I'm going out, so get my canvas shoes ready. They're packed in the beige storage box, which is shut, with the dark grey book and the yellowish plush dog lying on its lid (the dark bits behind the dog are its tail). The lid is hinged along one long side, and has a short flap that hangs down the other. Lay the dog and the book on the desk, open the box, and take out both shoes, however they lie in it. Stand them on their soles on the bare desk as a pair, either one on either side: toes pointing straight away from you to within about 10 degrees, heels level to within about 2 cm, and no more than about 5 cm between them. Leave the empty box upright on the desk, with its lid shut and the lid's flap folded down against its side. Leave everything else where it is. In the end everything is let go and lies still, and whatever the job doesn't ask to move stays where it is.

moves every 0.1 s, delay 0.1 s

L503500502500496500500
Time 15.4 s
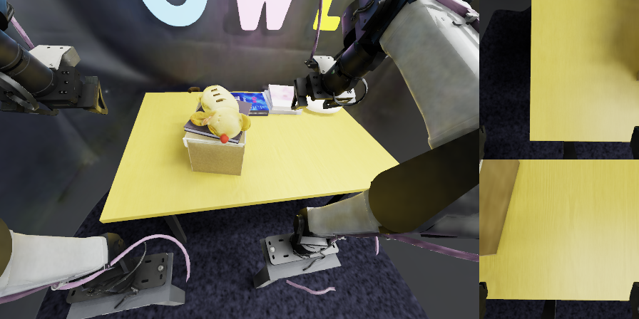C549 R554561353492587548599500517090 L419561331493588547599500516090

L507499504500492499500
L519498508501493499500
L530497512502495499500
L531497513502496499500
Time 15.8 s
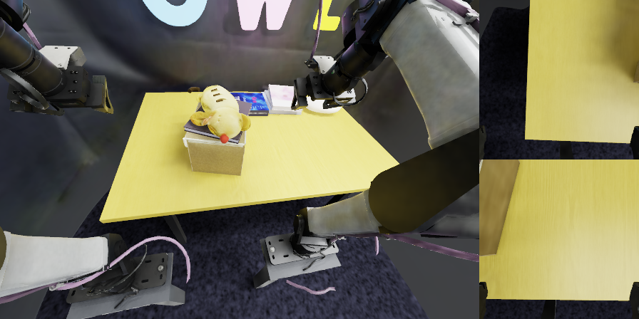C549 R554561353492587548599500517090 L423561332492589546598499518090

L531496515502496499500
L531495516503495500500
L535494519503496500500
L523493515504495500500
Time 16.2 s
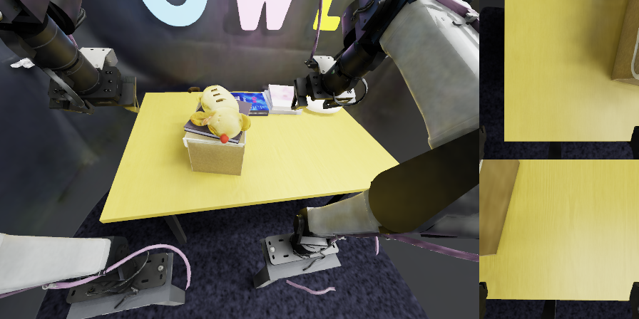C549 R554561353492587548599500517090 L436562335494589545599499514090

L522492515505495499500
L526492516505496499500
L535491519505498499500
L526492516504498499500
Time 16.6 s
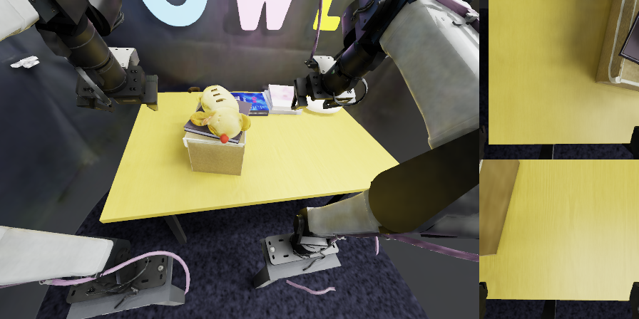C549 R554561353492587548599500517090 L446562339495589545599499513090

L525492516504497499500
L527492516504497500500
L536492518504499500500
L541494518
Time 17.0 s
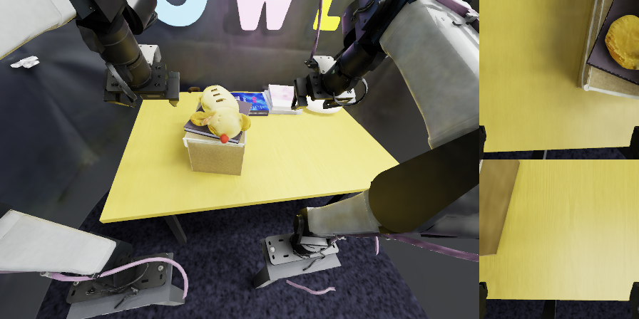C549 R554561353492587548599500517090 L457561343497588547599498511090

L539495517502499500500
L537495516502499500500
L537495515502499500500
L537496515502499500500
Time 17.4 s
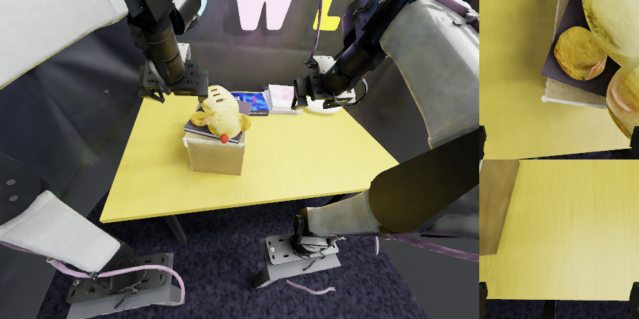C549 R554561353492587548599500517090 L472560349500588547600497506090

L538496515501499500500
L535497514501499500500
L530497512
L524498510501498501500
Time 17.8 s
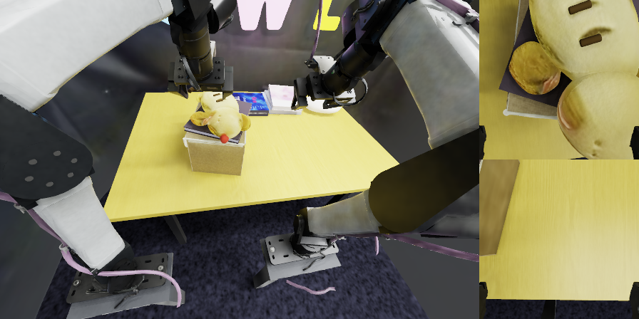C549 R554561353492587548599500517090 L485559354502588548600496503090

L519498508
L515499506501498501500
L510500505
L508500504
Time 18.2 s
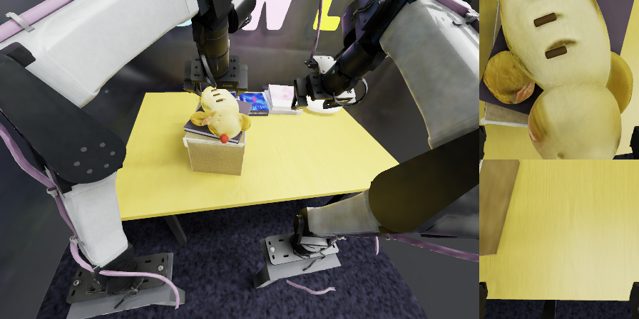C549 R554561353492587548599500517090 L493559356503587549600495502090

L507499504501498501500
L507500504
L507501504
L508500504501499501500
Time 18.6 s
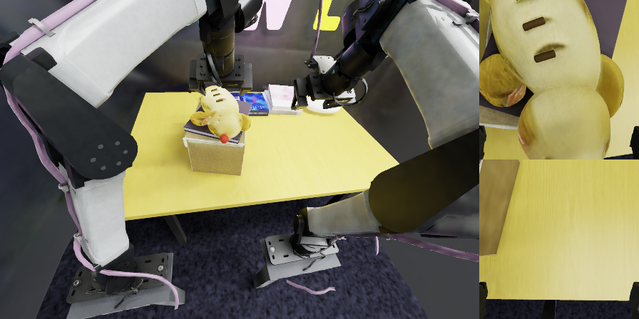C549 R554561353492587548599500517090 L495558357503587549600495502090

L508500504
L505501503
L502501502
L500502502
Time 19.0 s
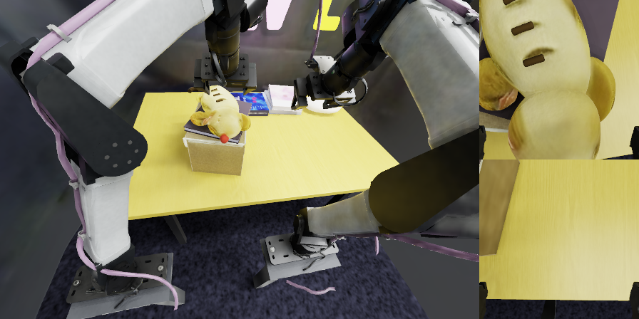C549 R554561353492587548599500517090 L497558358504587549600495501090

L500501502
L500501502
L500501502
L500501502
L500501502
L500501502
L500501502
L500501502
L500501502
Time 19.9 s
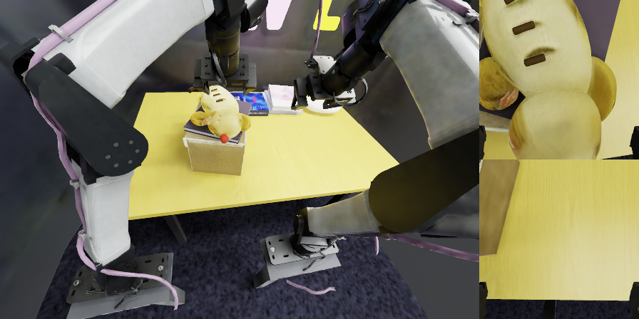C549 R554561353492587548599500517090 L497558358504587549600495501090

L501501501
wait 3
L500501502
hold
hold
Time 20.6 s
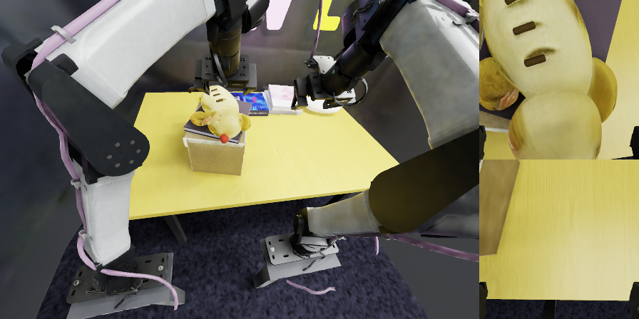C549 R554561353492587548599500517090 L497558359503587550600496502090

hold
hold
L501507504499498499500
L503514507497496498500
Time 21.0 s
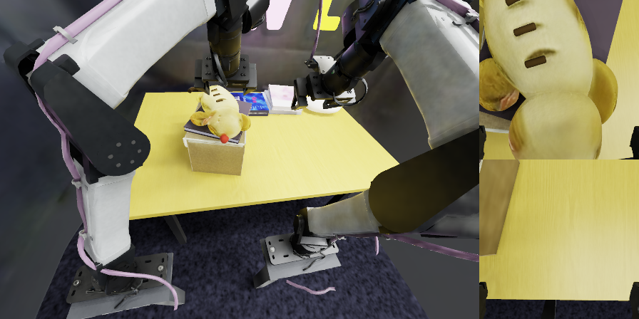C549 R554561353492587548599500517090 L497558359502587550600496503090

L503527514495494499500
L504537520493494500500
L504535518494495500500
L500533515494496500500
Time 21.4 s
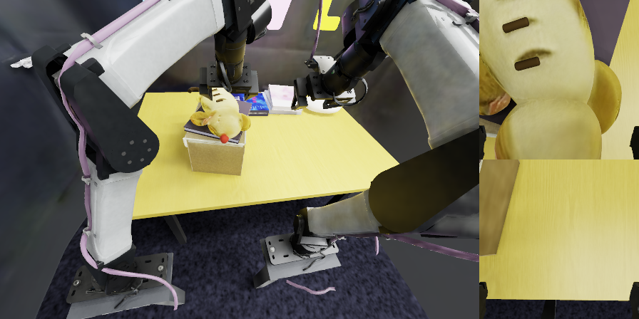C549 R554561353492587548599500517090 L499565362499589546600497507090

L497528510495497500500
L497521507496498499500
L498521506496498499500
L499520506496498499500
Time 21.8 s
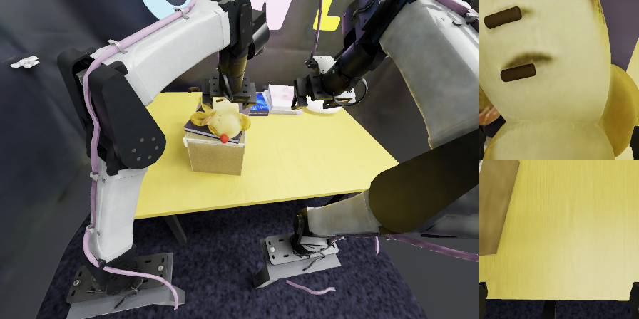C549 R554561353492587548599500517090 L499573364496591542600500509090

L498520505496498500500
L498519505496499500500
L497518504496499500500
L498516503496499499500
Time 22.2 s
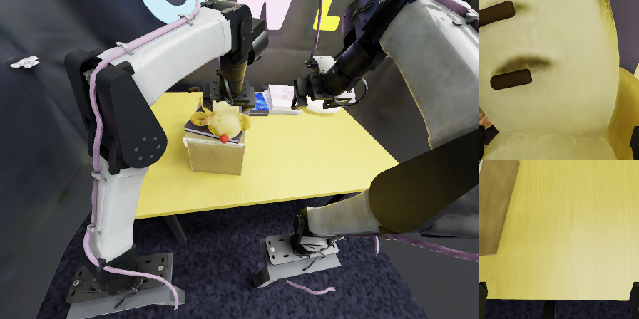C549 R554561353492587548599500517090 L498576365495591541599501510090

L498517503496499500500
L499519503496499500500
L499520503495499500500
L499518502496500500500
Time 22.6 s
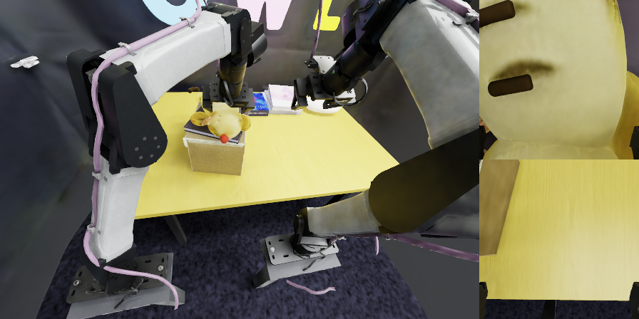C549 R554561353492587548599500517090 L498578366494591540599502511090

L500515501496500499500
L501513501496500499500
L501511500497500498500
L501511500497500498500
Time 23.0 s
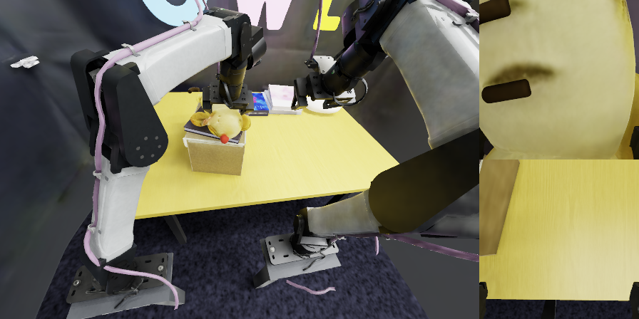C549 R554561353492587548599500517090 L498579366493592539599503511090

L501510500497500498500
L501509500497500498500
L501509500497500498500
L501509500497500498500
L501509500497500498500
L501509500497500498500
L501508500497500498500
L502508500497500498500
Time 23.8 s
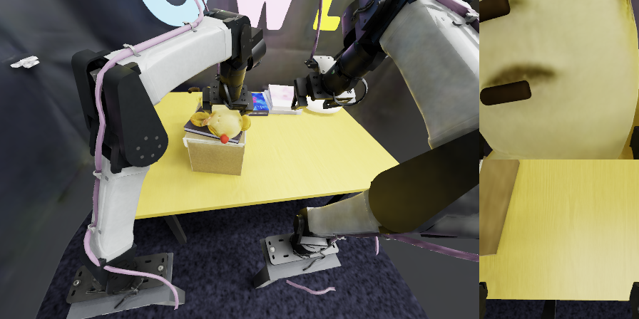C549 R554561353492587548599500517090 L497580366492592539599503512090

L502506500
L502506500
L502505500
L502505500
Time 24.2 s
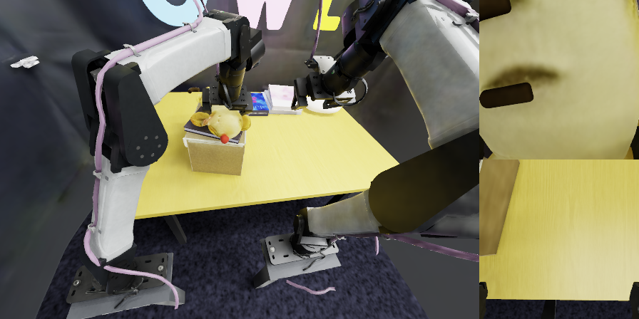C549 R554561353492587548599500517090 L497581366493592538599503512090

L502505500
L502505500
L502505500
L501504500
L501504500
L501503500
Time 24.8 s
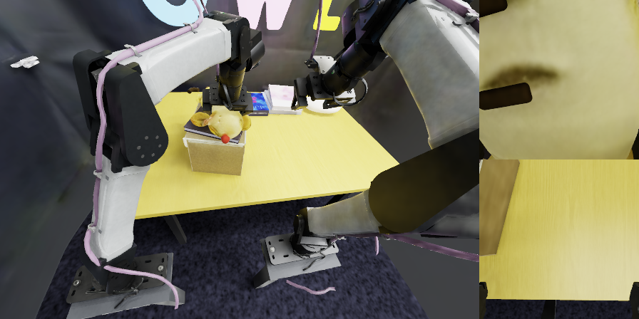C549 R554561353492587548599500517090 L497581366493593537599503512090

L501502501
L501502501
hold
L501501501500500500460
L501501501500500500460
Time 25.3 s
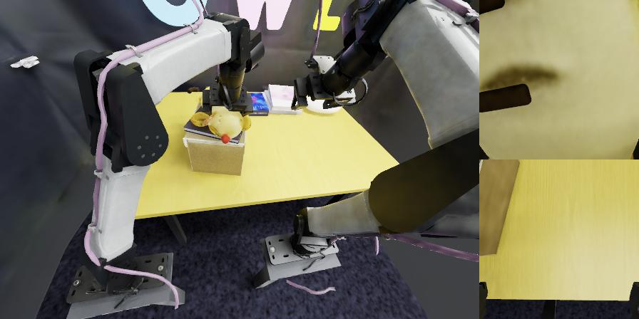C549 R554561353492587548599500517090 L497582366493593537599502512086

L501500501500500500460
L501500500500500500460
L501500501500500500460
L500493500
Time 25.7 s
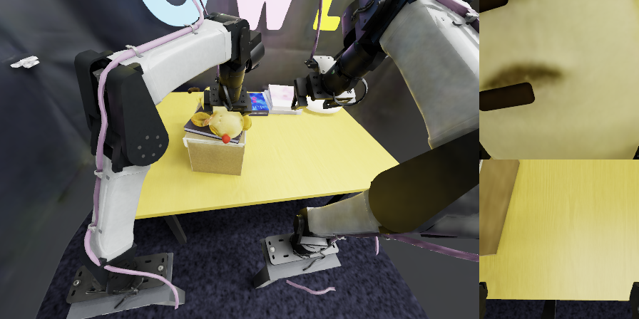C549 R554561353492587548599500517090 L497582366493593536599502512083

L499486500
L494473501503501500490
L486462501507501500490
L477459500509500501490
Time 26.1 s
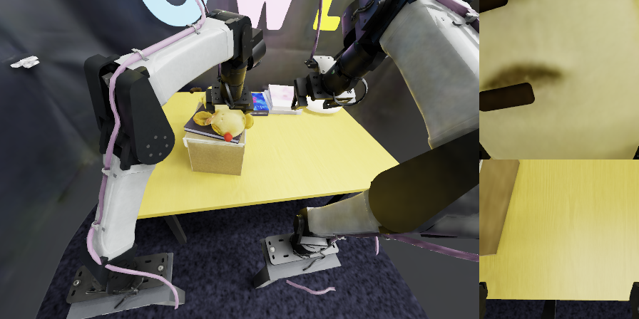C549 R554561353492587548599500517090 L499581367495593536599501511083

L471459499511500502490
L475461498511500502490
L481463497511501501490
L488466500510501501490
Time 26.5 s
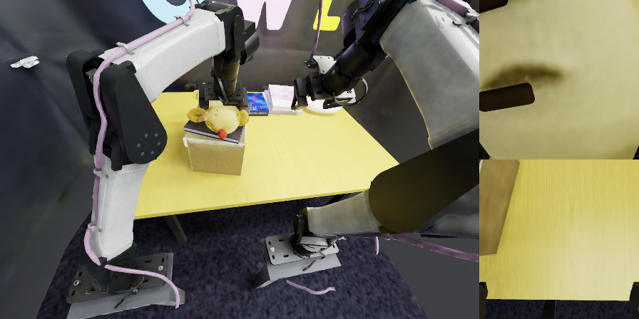C549 R554561353492587548599500517090 L494577366494593537599501512082

L490473501509501501490
L490475501508500502490
L490475501508500502490
L490475501508500502490
L490475501508500502490
L490475501508500502490
L491475501508500501490
L490475501508500501490
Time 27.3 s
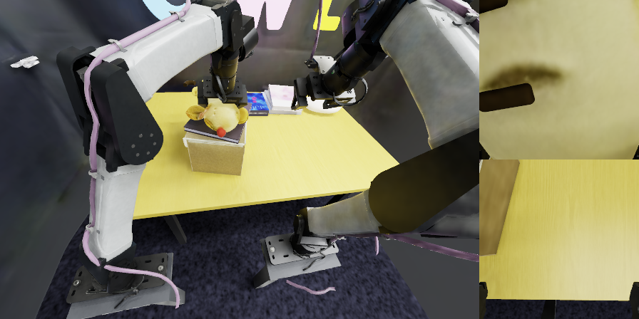C549 R554561353492587548599500517090 L494576366495592539599501512082

L492476500507500501490
L492477500507500501490
L493478500507500500490
L493478500506500500490
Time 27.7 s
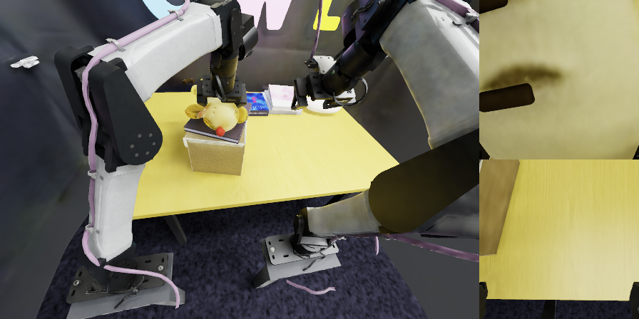C549 R554561353492587548599500517090 L493575367494592540599502512082

L493479500506500500490
L493479500506500500490
L493479500506500500490
L493479500506500500490
L493479500506500500490
L494480500506500500490
L495484500505500500490
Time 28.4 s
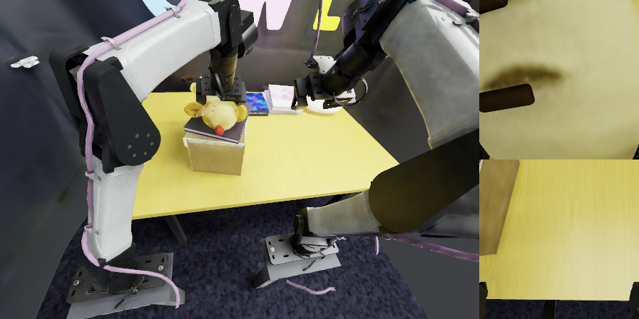C549 R554561353492587548599500517090 L492573366494591542599501511082

L498491501
L500498502
L501500502
L501501502
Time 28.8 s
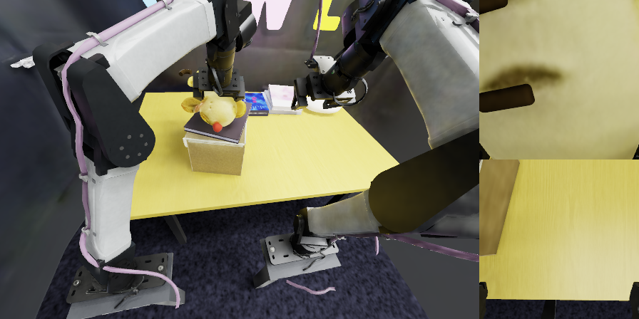C549 R554561353492587548599500517090 L491569366494589545599501511082

L498500507501504499490
L496500512502509499490
L482502516501510499490
L472504516500509499490
L470505515499508498490
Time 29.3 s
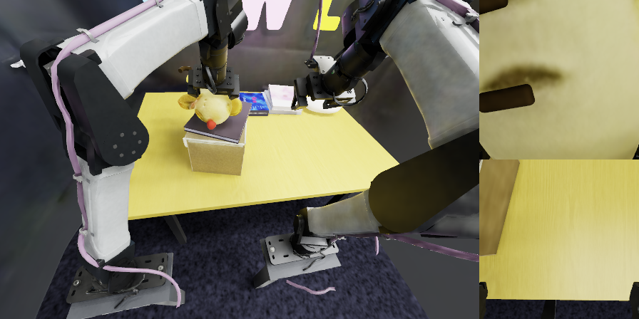C549 R554561353492587548599500517090 L486569369495589546600502507082

L470506515499508498490
L472506515499509498490
L471508515499510497490
L482506511499509497490
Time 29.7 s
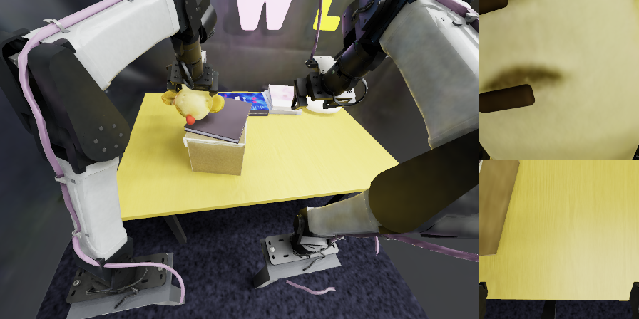C549 R554561353492587548599500517090 L472570374496589545600502504082

L482506512499508497490
L481505513499509497490
L474506515499509497490
L480506514500507497490
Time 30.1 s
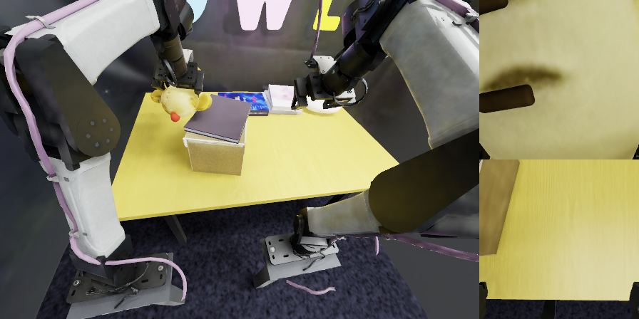C549 R554561353492587548599500517090 L462571377498590543600502500082

L480507518501506497490
L481508521501507496490
L476509525501507496490
L481510524501506496490
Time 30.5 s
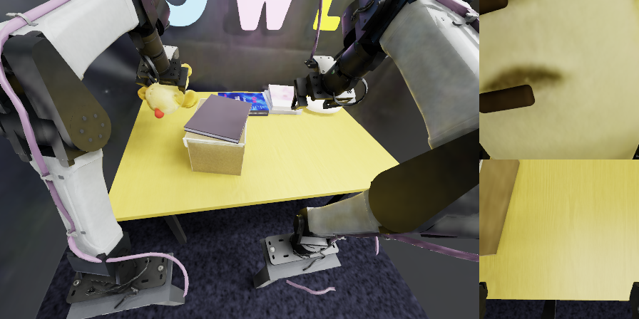C549 R554561353492587548599500517090 L451570379500590544600502497081

L481517527501505497490
L483522529501506497490
L480524534502506497490
L486521529502505497490
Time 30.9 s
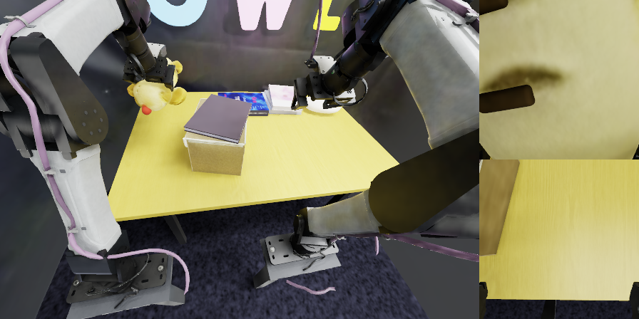C549 R554561353492587548599500517090 L441572385500589546600502497081

L488526529502505497490
L491530529502505497490
L490537533502506497490
L487547533500505497490
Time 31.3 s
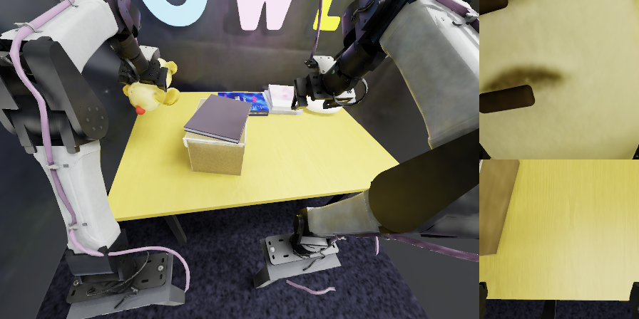C549 R554561353492587548599500517090 L433576391499588548600503495081

L488554531499505497490
L490557529498505497490
L498546523498505496490
L497545524499505496490
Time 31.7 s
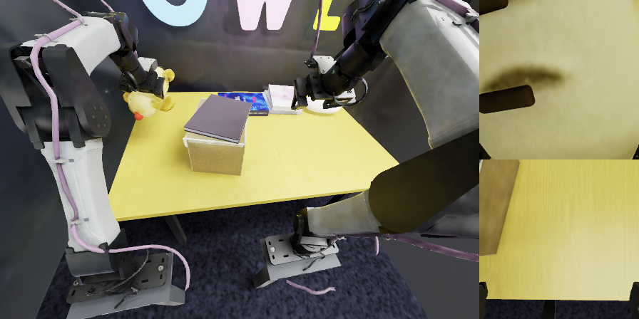C549 R554561353492587548599500517090 L427588397499589547600504494081

L496546524499504496490
L492550526499504496490
L495544521499504496490
R499498505503498499460 L494543523500504496490
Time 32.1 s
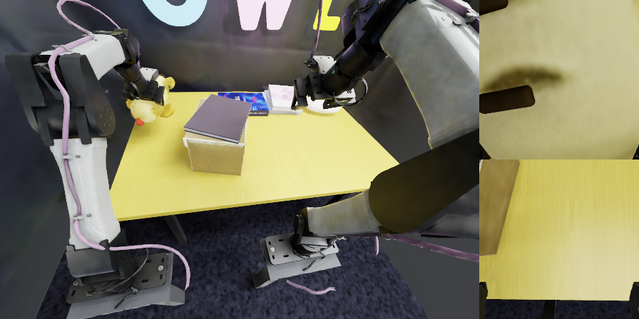C549 R554561353492587548599500517090 L423598401500590544600504493081

R499496509507495497460 L494540525502503496490
R498494513510493496478 L492543529502503496490
R494497513514489494500 L493550527501503496490
R490497512518486493500 L494554523500503496490
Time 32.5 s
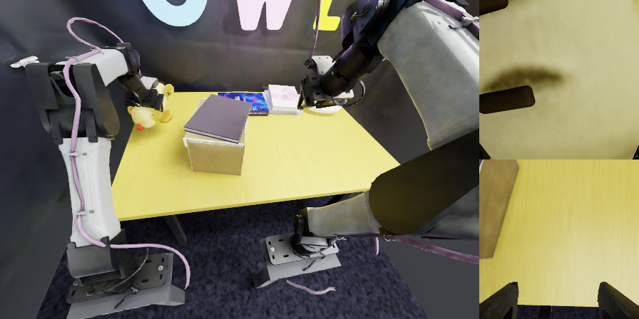C549 R554562355492586551598497520049 L418608406500590544600504492081

R487499511520482492500 L501553514498503496490
R486498513522481491500 L505549509498503495490
R484497515524480491500 L508540506499503495490
R482497516524479491500 L509536504498503495490
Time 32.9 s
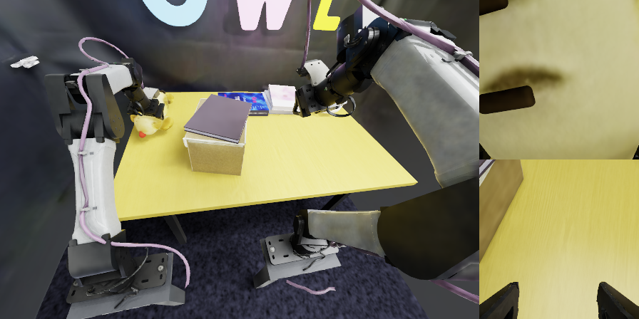C549 R552566356490578561593486533049 L416619409500591542600504492081

R482495516525478491500 L509533502498503495490
R482493516525478491500 L509529502498503495490
R481493515525478491500 L509527501498503495514
R480492515525477492500 L509526501498502495510
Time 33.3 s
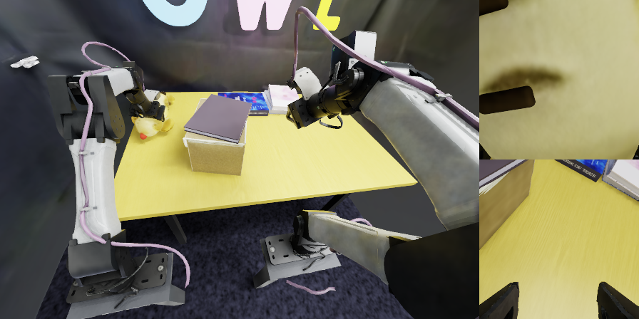C549 R548570358484567572584471546049 L416622410500590543600504492081

R479492514526477492500 L510522494495502494509
R479491513526477491500 L511519487492502494500
R480491512526478491500 L513505484492502492500
R482488511525480492500 L514489483494502490500
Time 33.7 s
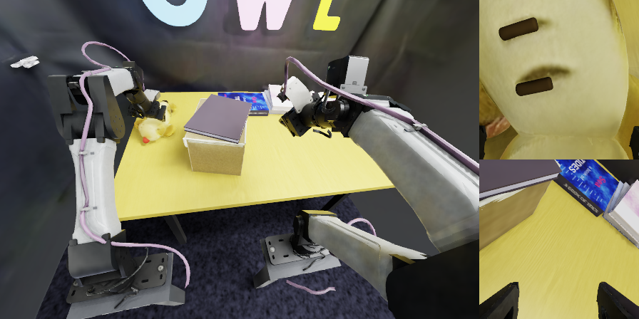C549 R543574360473555579570455555049 L416622409500591542600504491089

R485487510522483494500 L514482487496501491500
R485487509522483493500 L519470489499500486500
R485489508523482493500 L525462490500499482500
R487490506519485494500 L524470492500499483500
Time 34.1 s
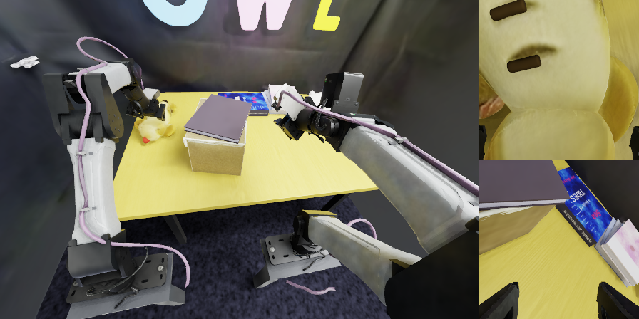C549 R539575362463544582557442557049 L418617406505592539600499491089

R487490505520485494500 L530475489499498479500
R485490506522483493500 L537482484496498474500
R484496506523481492500 L543483480494497470500
R484499506524480491500 L547483479493497467500
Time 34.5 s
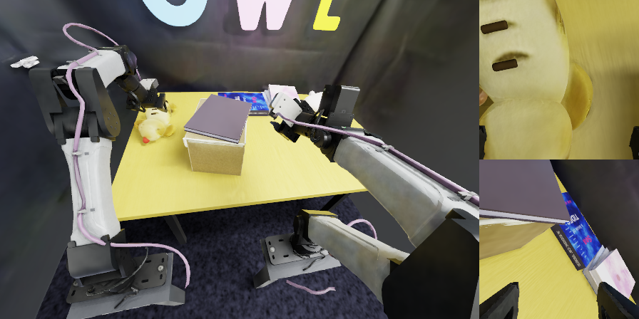C549 R536576363454534582546430554049 L424607405517589541599484493089

R483498506525479490500 L548482479492497466500
R483495505526479490500 L549481480491497465500
R482495504527478490500 L548480482491497465500
R483496503527478490500 L549479483491497465500
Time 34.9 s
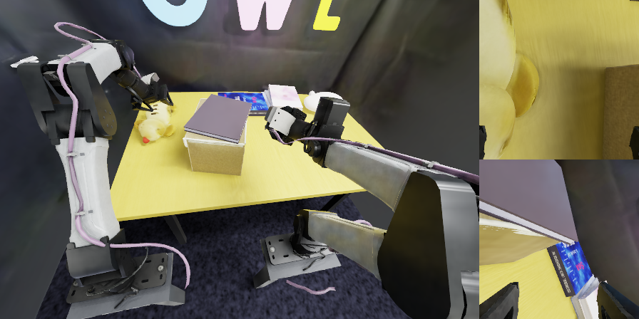C549 R532581365442524578530418548049 L434600401537584540592460498089

R483498502526478490500 L549477484491498465500
R483499501526479490500 L549475485492498465500
R484501500524479491500 L548474486492498466500
R485505500522480491500 L547475486493499466500
